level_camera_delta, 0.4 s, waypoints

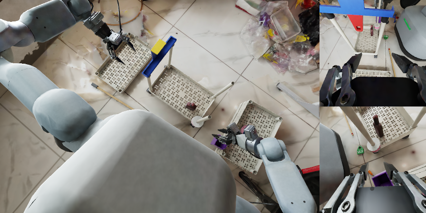R 307 994 18, -47 85 24, 79 28 55, 46. L -148 852 384, 62 64 -45, -55 -5 -83, 85. Camera 1181, 0 99 16, 100 0 0

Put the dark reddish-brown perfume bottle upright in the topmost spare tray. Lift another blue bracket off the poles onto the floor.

R466501608534460510499 L582423518491503479501
